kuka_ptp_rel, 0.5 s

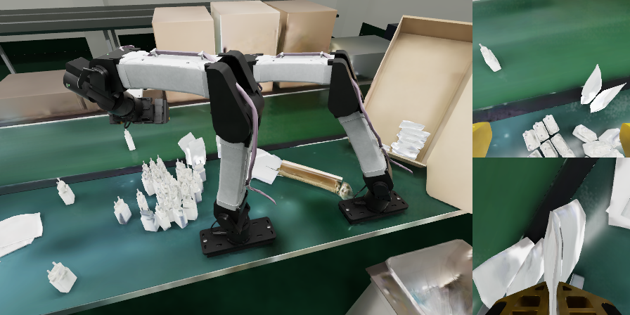R joints 54 125 117 -65 8 110, 308 180 150, 29 17 -94, -79 -52 -34, 1. L joints 55 85 82 -65 45 59, 276 405 261, 73 -18 -66, -23 -97 2, 88. Camera -361 305 613, 74 -19 -65, -24 -97 0

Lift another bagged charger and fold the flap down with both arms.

R: PTP_REL {A1 -6.01, A2 -7.60, A3 -6.19, A4 -1.14, A5 -1.04, A6 -3.02}
R: GRIP(0.0)
L: PTP_REL {A1 -6.18, A2 -4.44, A3 -8.48, A4 4.46, A5 6.83, A6 -0.27}
L: GRIP(86.2)
